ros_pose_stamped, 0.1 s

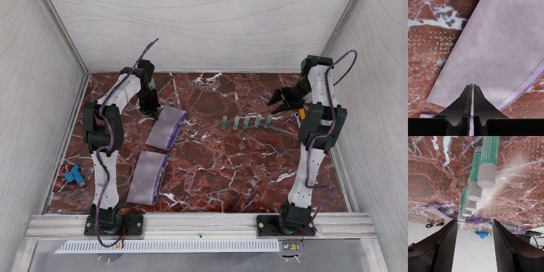R 433 -294 128, 1 37 -93, -95 -28 -12, 36. L 431 190 67, 15 -14 -98, 18 -97 17, 0. Camera -174 -3 941, 50 -1 -86, 0 -100 1
right_pose: {position: {x: 0.4332, y: -0.2940, z: 0.1277}, orientation: {x: -0.793, y: 0.580, z: 0.107, w: 0.154}}
right_gripper: {position: 0.0363}
left_pose: {position: {x: 0.4313, y: 0.1901, z: 0.0668}, orientation: {x: 0.990, y: 0.095, z: 0.070, w: 0.079}}
left_gripper: {position: 0.0000}

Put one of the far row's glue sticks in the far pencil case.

right_pose: {position: {x: 0.4294, y: -0.2964, z: 0.1080}, orientation: {x: -0.753, y: 0.623, z: 0.154, w: 0.146}}
left_pose: {position: {x: 0.4311, y: 0.1902, z: 0.0670}, orientation: {x: 0.990, y: 0.095, z: 0.070, w: 0.079}}
